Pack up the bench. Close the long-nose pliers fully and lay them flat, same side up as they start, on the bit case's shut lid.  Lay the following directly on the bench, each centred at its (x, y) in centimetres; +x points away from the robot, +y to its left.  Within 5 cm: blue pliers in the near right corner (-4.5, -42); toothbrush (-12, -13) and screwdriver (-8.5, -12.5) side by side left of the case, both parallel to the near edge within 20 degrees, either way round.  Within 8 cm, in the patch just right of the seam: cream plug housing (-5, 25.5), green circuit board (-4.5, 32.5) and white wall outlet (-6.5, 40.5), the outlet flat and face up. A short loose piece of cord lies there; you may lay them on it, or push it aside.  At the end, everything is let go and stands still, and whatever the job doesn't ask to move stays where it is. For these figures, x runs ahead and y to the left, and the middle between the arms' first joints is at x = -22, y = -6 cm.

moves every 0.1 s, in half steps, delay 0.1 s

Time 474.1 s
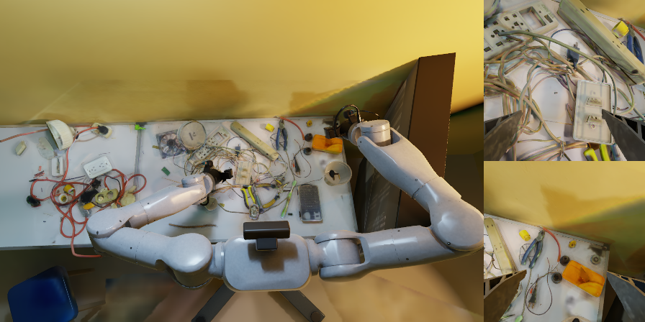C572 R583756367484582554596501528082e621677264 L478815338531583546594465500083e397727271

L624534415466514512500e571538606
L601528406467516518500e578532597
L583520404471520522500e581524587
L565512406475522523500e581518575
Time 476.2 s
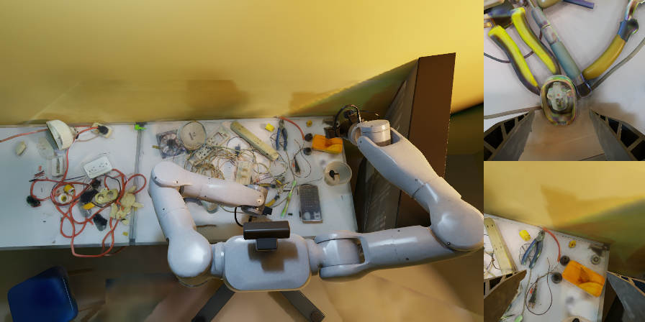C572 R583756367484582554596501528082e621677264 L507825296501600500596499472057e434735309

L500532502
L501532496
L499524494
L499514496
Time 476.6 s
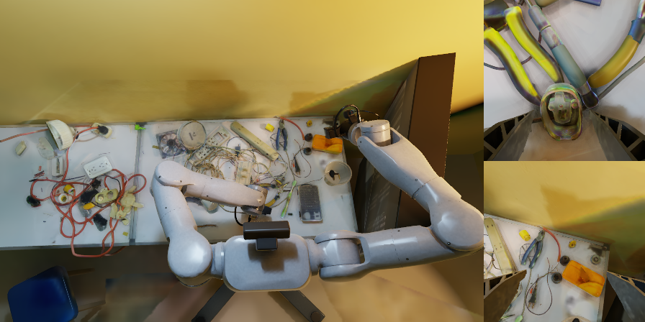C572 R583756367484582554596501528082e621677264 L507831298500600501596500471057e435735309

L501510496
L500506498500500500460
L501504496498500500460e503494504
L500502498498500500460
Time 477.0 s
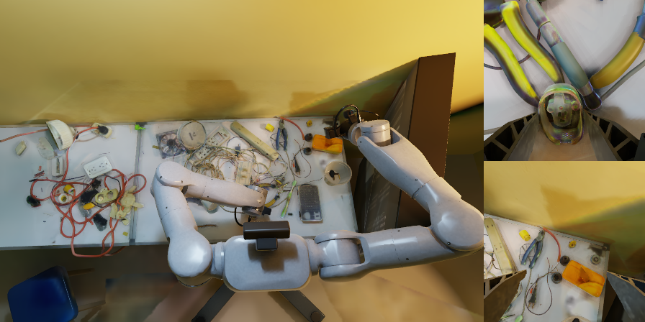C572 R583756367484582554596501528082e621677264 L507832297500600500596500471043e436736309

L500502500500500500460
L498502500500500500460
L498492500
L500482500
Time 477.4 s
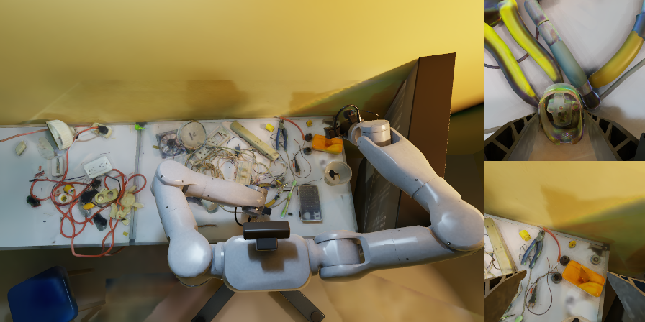C572 R583756367484582554596501528082e621677264 L507832297500600500596500471043e436735310

L500472500
L502468502
L502466502
L502466502
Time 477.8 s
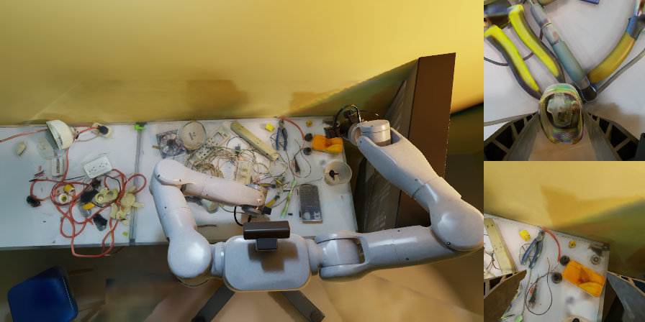C572 R583756367484582554596501528082e621677264 L507827297500600499596500471043e435733310

L502468502
L502468502e503466510
L502466500e504462513
L501472504
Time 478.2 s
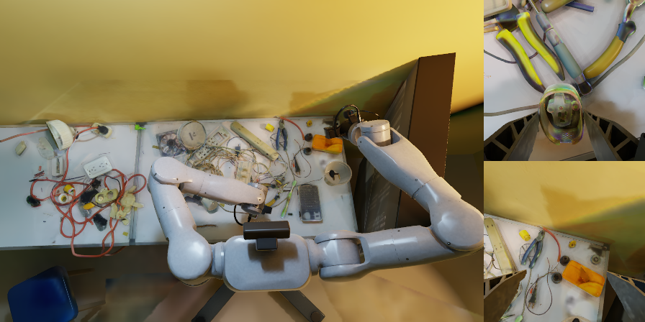C572 R583756367484582554596501528082e621677264 L507821297500600499596500472043e434728311

L502474500
L502470500
L502468502
L502468502e501466506
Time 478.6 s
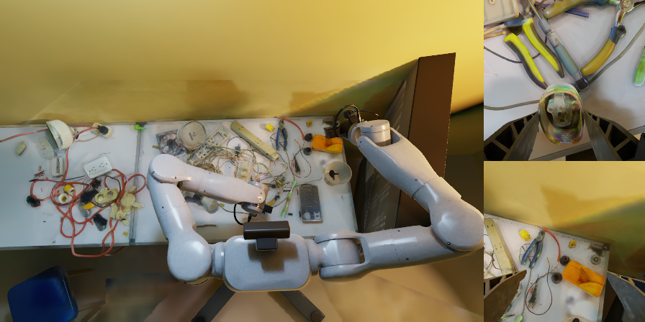C572 R583756367484582554596501528082e621677264 L507816297500600499596500471043e434724312

L502466502e503464506
L499466504
L500468502
L502474500
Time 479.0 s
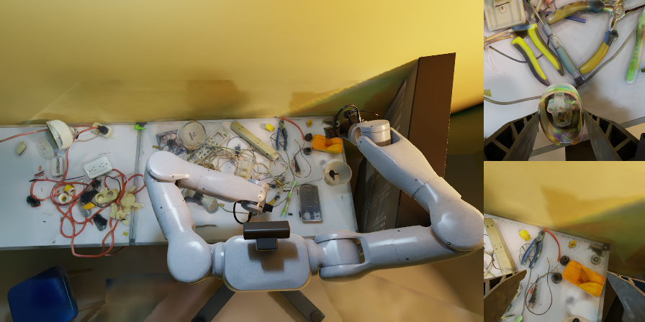C572 R583756367484582554596501528082e621677264 L507810297500600499596500471043e434719313

L502484500
L500494500
hold
hold
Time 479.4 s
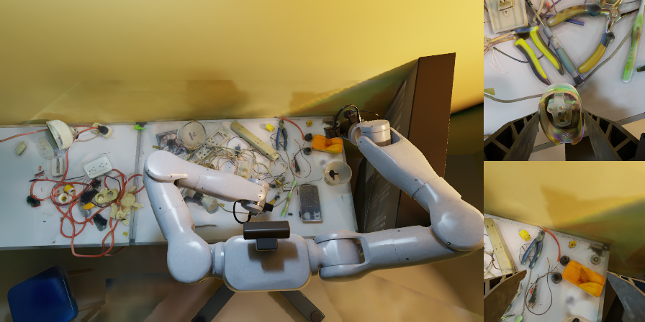C572 R583756367484582554596501528082e621677264 L507808297500600500596500471043e433718312

hold
L498498502500498500490e496500497
L487500506500492500490e483500492
L472502512498482500490e464500483
L455504516498474498490e445502471
L443506519496466497490e431504459
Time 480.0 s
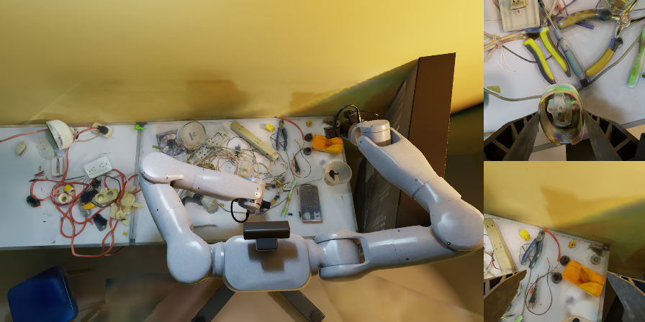C572 R583756367484582554596501528082e621677264 L503808299500600500598500479043e429718310

L429508517496458497490e420504445
L419510516496452497490e416504432
L410510510496448499490e412502418
L402510505496446499490e416502406
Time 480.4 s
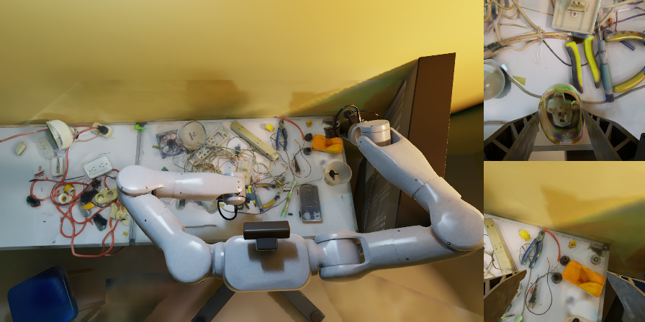C572 R583756367484582554596501528082e621677264 L489809303502600498600498509043e413718298

L400508497496444499490e419498393
L394508490498440500490e427494381
L395506482498440500490e438492375
L396504474498442502490e450488370
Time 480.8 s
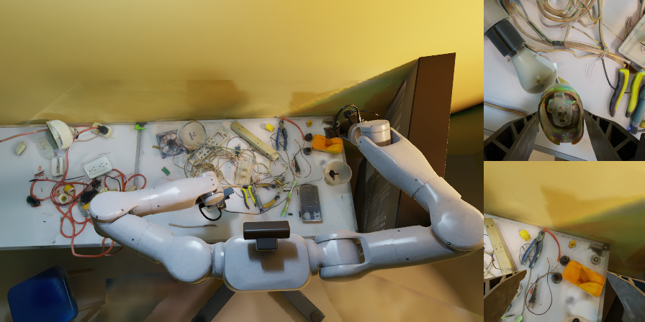C572 R583756367484582554596501528082e621677264 L469810303503600498588498547043e398717277

L401504469498444502490e464488372
L410502466500446502490e476486376
L418500463500450502490e489484384
L427498460499456504490e497482397
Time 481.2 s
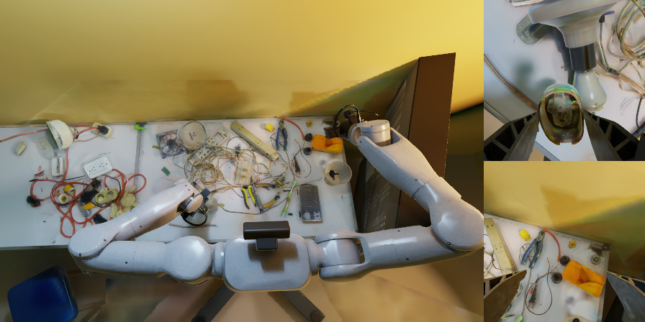C572 R583756367484582554596501528082e621677264 L450810298503600499564499577043e392715253

L438498462499462504490e504486410
L453496472502468502490e508490426
L466498481502476502490e507492446
L479498487502486502490e506494469
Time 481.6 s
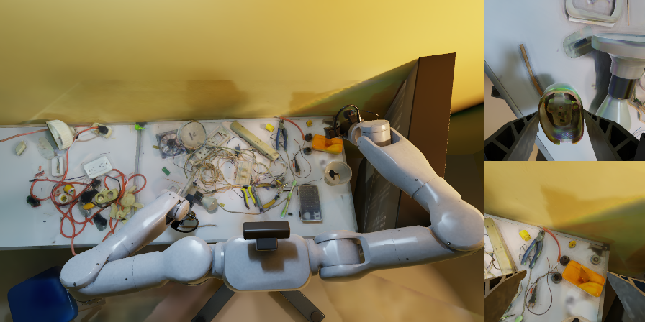C572 R583756367484582554596501528082e621677264 L438810291500600500543500590043e392712237

L493500493e502496486
hold
hold
hold
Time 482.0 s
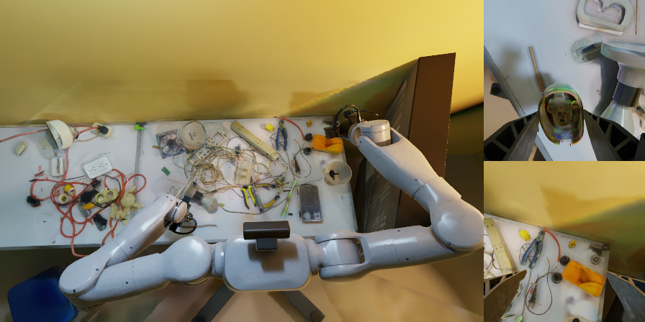C572 R583756367484582554596501528082e621677264 L437810290500600500540500592043e392711234

hold
L500512500
L500524500
L499532496
L499532496
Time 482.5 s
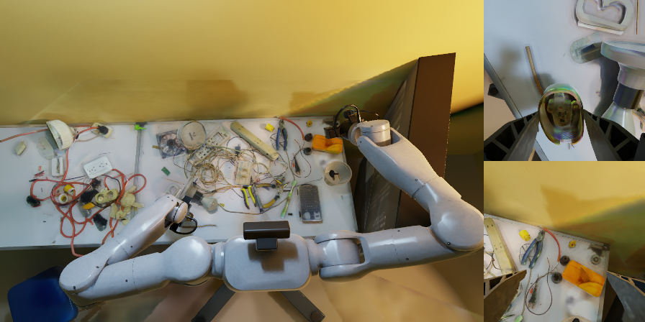C572 R583756367484582554596501528082e621677264 L437813290500600501540499592043e392712235

L499532496
L499532496
L499526496
L499526496
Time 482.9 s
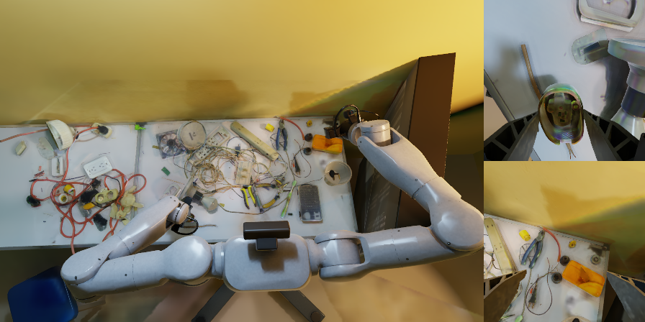C572 R583756367484582554596501528082e621677264 L437818290500600501540499592043e392712239

L498530498
L499532496
L499532496
L499532496
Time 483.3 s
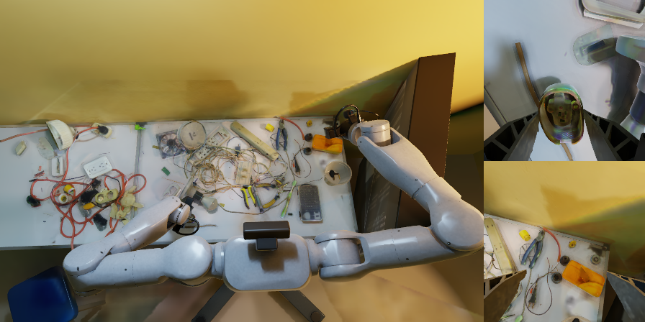C572 R583756367484582554596501528082e621677264 L437824290500600501540499592043e391713244

L499532496
L499526496
L499524496
L501524496
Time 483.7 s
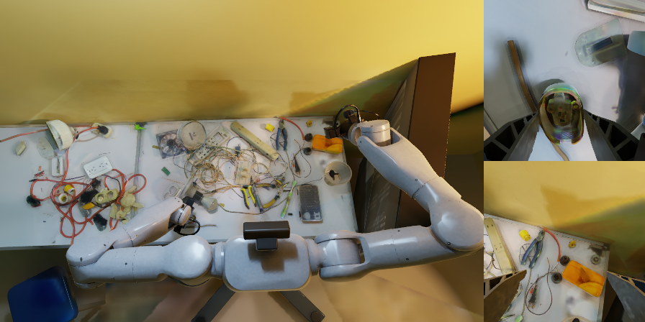C572 R583756367484582554596501528082e621677264 L437829290500600501540499592043e391715248

L499520496
L499512496
L498506498498500500517
L500504498498500500517
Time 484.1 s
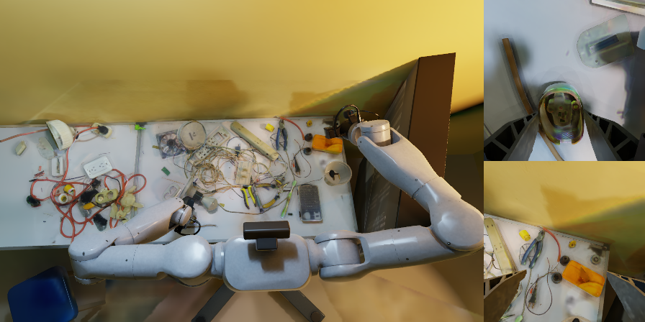C572 R583756367484582554596501528082e621677264 L437832290500600501540499592043e391716250

L498502498498500500515
hold
hold
hold
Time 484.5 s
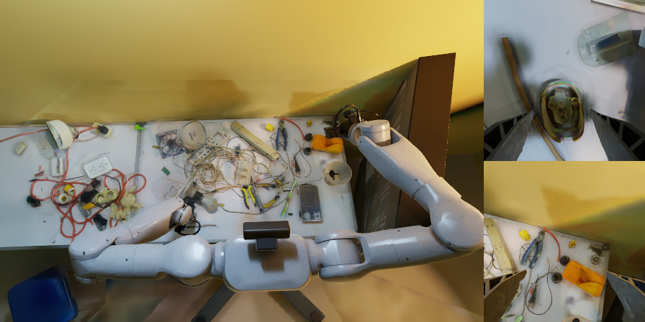C572 R583756367484582554596501528082e621677264 L437832290500600500540500592059e391716250

hold
L500488500
L500476500
L503468504
L503470506
L501470506502500500523
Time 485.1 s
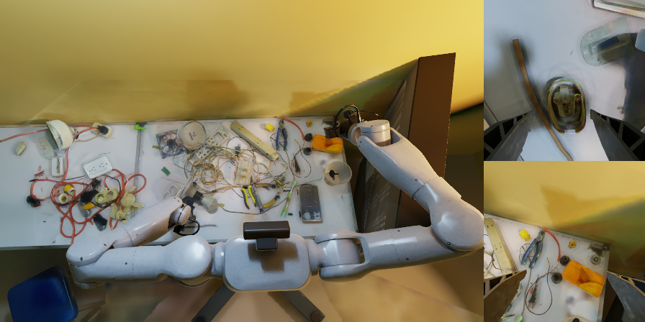C572 R583756367484582554596501528082e621677264 L437828289500600499540501592059e391715247

L501468506502500500523
L501468506502500498514
L501468506
L501468504
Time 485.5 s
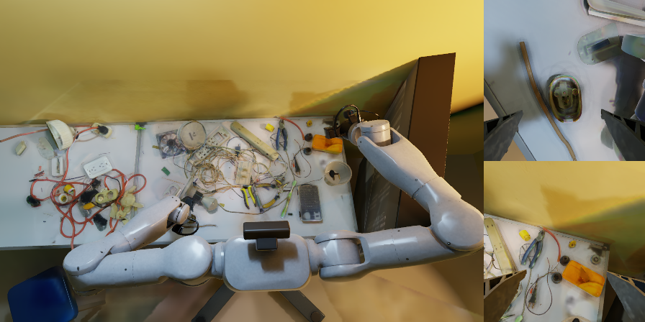C572 R583756367484582554596501528082e621677264 L436822289500600499539501592081e391713243

L503468504
L501468506
L501476506
L501476504
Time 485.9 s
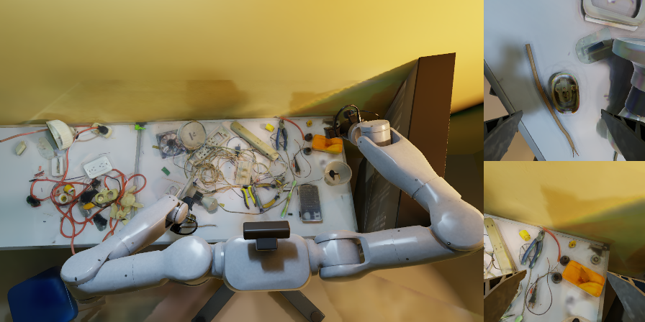C572 R583756367484582554596501528082e621677264 L436817289500600499539501592081e392712238

L504472503
L503468504
L501468506
L501468504
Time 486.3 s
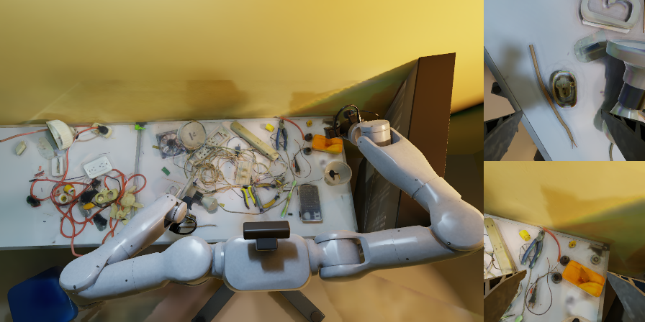C572 R583756367484582554596501528082e621677264 L437812289500600499539501592081e392712235

L501466504
L501466504
L501476506
L501490506
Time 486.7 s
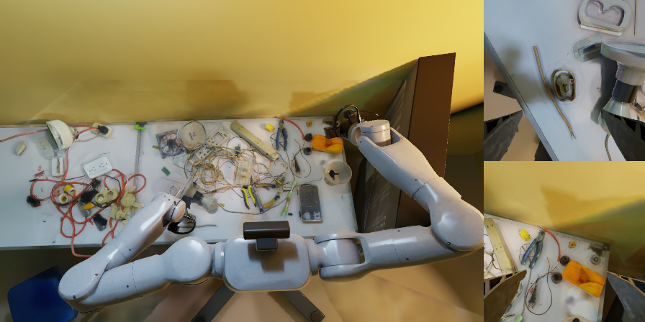C572 R583756367484582554596501528082e621677264 L437806289500600499539501592081e393711231

L502496502
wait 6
L493502505502500502500e500500502
L477506519503500504500e499500508
L455514536507500509500e496498518
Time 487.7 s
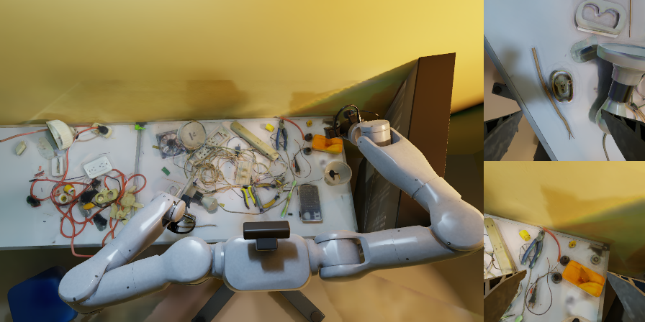C572 R583756367484582554596501528082e621677264 L436805291499600501540500592081e393711231

L432520556508498513500e495498526
L412524569510496517500e494500533
L394522585513498522500e493502539
L381522593515498524500e494504544
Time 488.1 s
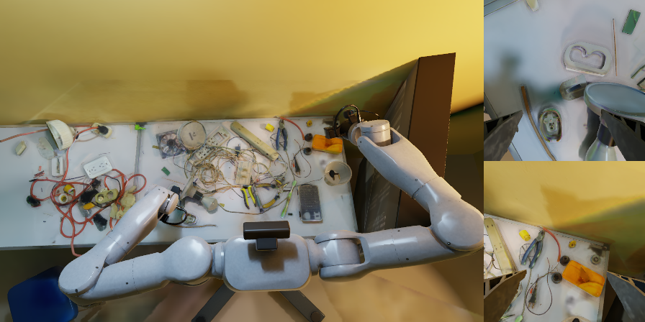C572 R583756367484582554596501528082e621677264 L421808303489599508539497592081e392711236

L372520600517498526500e496506548
L363516605517500526500e497510552
L361512607517500526500e499514554
L359508606516500528500e501520557
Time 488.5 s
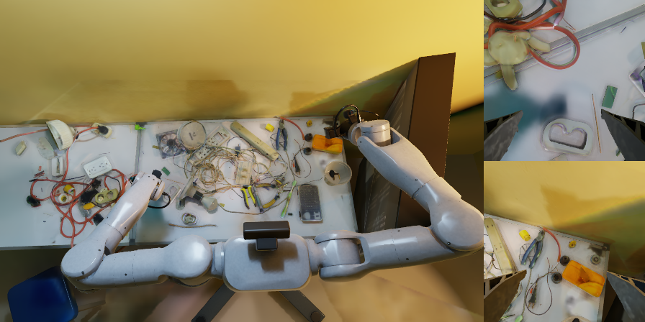C572 R583756367484582554596501528082e621677264 L395811324471594520540492591081e391713246

L362506599516500528500e503524557
L367504591515500526500e507530555
L373506578511500526500e509534552
L380510565509500523500e512540550
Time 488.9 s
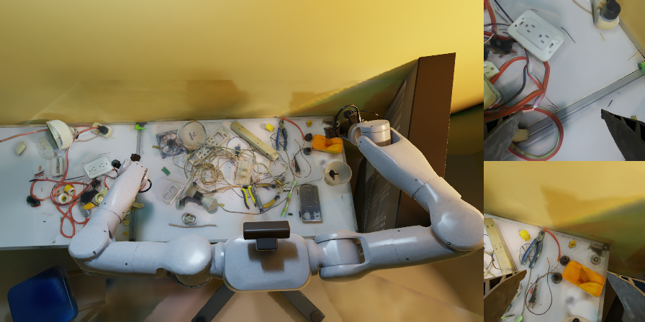C572 R583756367484582554596501528082e621677264 L367811345454583531543490590081e392717256

L391516550505498521500e514542546
L397520533504498519500e517542543
L409526520502498516500e517542537
L417530503498496514500e518542531
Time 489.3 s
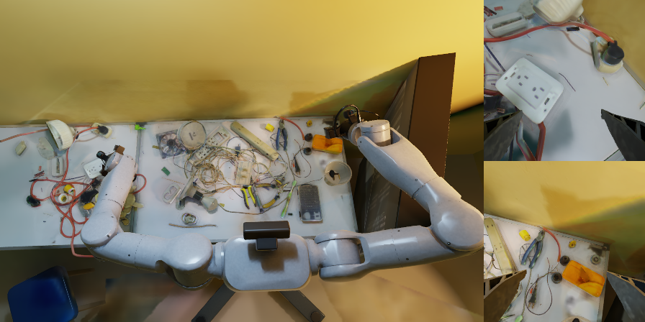C572 R583756367484582554596501528082e621677264 L345813355442574535544492589081e395725265

L430532493496496512500e519540527
L440532484497496510500e517536520
L450532479495496507500e516532516
L462530479495496505500e513528512
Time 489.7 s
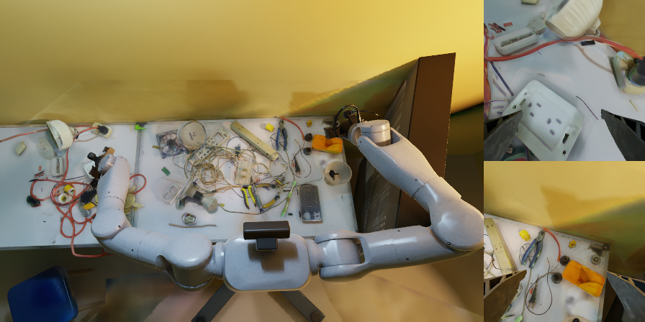C572 R583756367484582554596501528082e621677264 L332817354436569533543497590081e398732270

L474524482497498504500e509520507
L486518486e506512503
L493510491e502506502
L499504496
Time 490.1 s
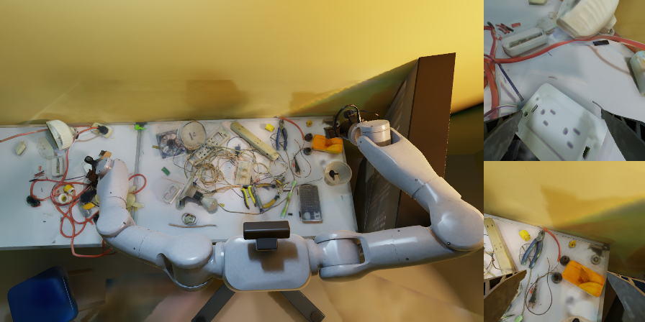C572 R583756367484582554596501528082e621677264 L327821352434568531541499591081e399735271

hold
L500504498
L500504498
L500504498
hold
L499514496
L497524494
L497522494
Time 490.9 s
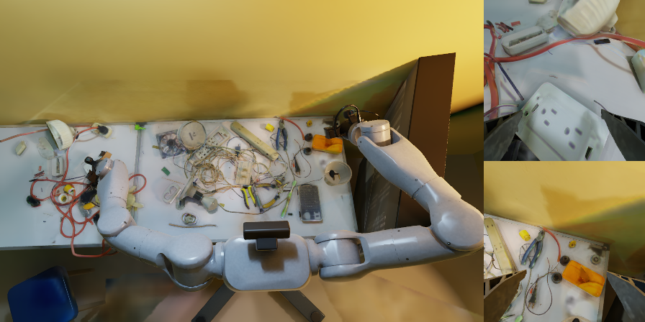C572 R583756367484582554596501528082e621677264 L327823351434568531542499591081e400736272

L496524497
L496526501
L498522500
L500514498
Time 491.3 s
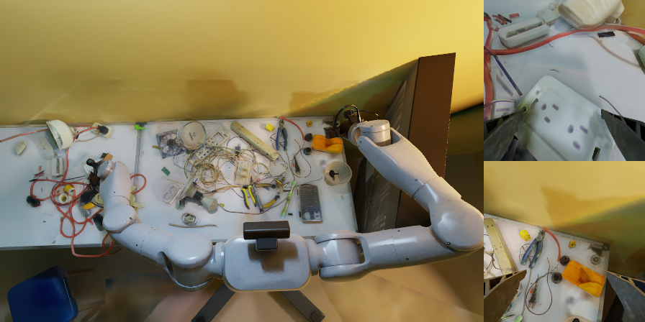C572 R583756367484582554596501528082e621677264 L326827351434568531542499591081e402739274

L502516498
L511514506498504500500
L521514509496508499500
L526514514496510497500
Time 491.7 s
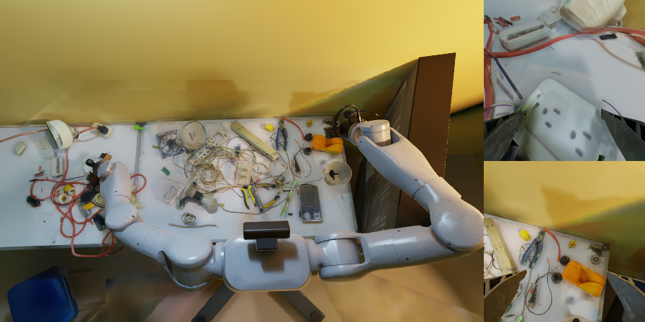C572 R583756367484582554596501528082e621677264 L324827351433567532542499591082e403740275

L528514514499510496500
L530514516499514496500
L528514514499516496500
L525514509499514496500
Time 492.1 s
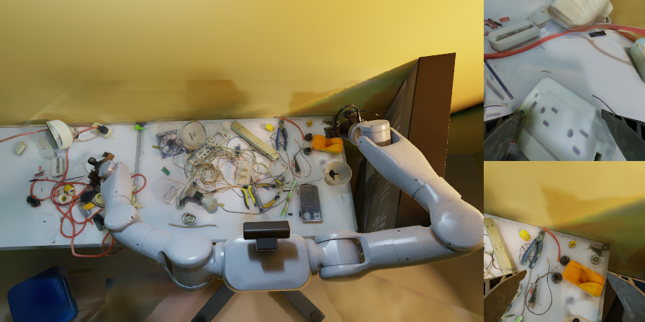C572 R583756367484582554596501528082e621677264 L327827353435567536548500588082e403740274

L525514507498514498500
L525514507498514498500
L523514507499512496500
L520512505499508496500
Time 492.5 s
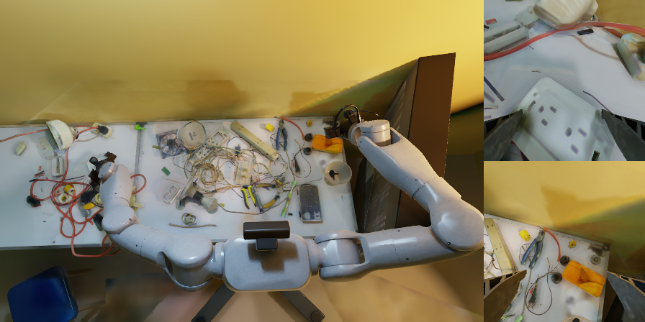C572 R583756367484582554596501528082e621677264 L329827355437567541554500584082e401739273

L520512505496508497500
L520514505496510497500
L522514505499510496500
L522512505499510496500
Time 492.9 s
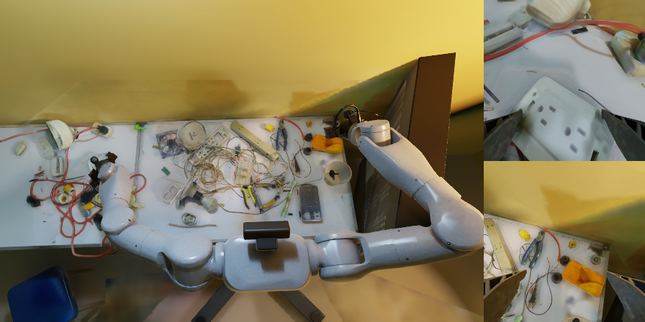C572 R583756367484582554596501528082e621677264 L330827356439567543558500582082e401738272

L520514505498508498500
L520514505498508498500
L520512505498508498500
L522512503498510498500
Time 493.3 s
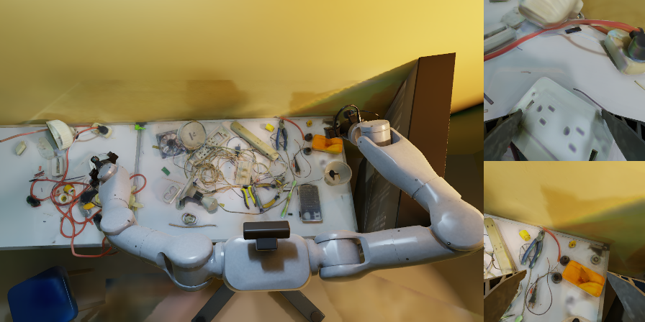C572 R583756367484582554596501528082e621677264 L331827356441567546561500579082e401738271

L522514503498510498500
L518514502496508497500
L518512504497508496500
L520512505499508496500
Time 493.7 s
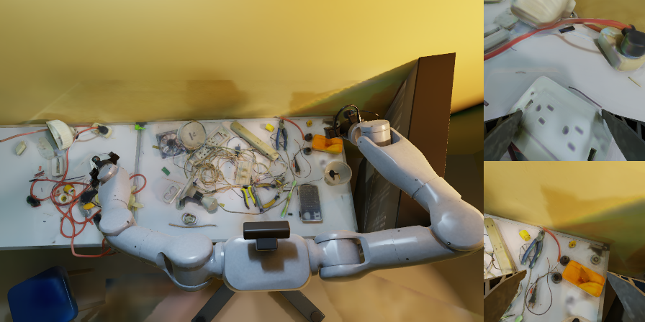C572 R583756367484582554596501528082e621677264 L332827357443567548565500576082e400738271

L518512502498506498500
L516512500
L514512500
L514512500
